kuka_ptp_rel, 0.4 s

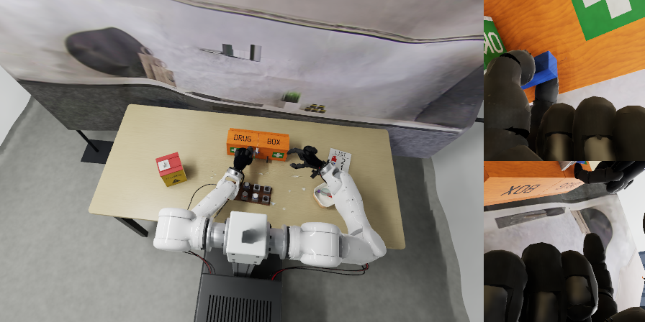R joints -81 -39 64 -82 -21 -47 -12, 440 -178 226, -20 88 -43, -93 -31 -21, 41, tips -48 -138 187, -30 -187 189, -25 -129 98, -21 -133 86, 2 -125 79. L joints 83 -79 -52 -72 93 23 28, 526 19 108, 64 -41 -65, 73 7 68, 10, tips -26 138 198, -10 152 189, -20 121 109, -9 124 99, -1 122 84. Camera -181 10 1372, 46 3 -89, 10 -100 1

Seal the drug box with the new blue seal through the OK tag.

R: GRIP(44.1)
L: PTP_REL {A1 -0.01, A2 -0.11, A3 0.07, A4 -0.02, A5 0.11, A6 0.05, A7 -0.10}
L: GRIP(0.0)
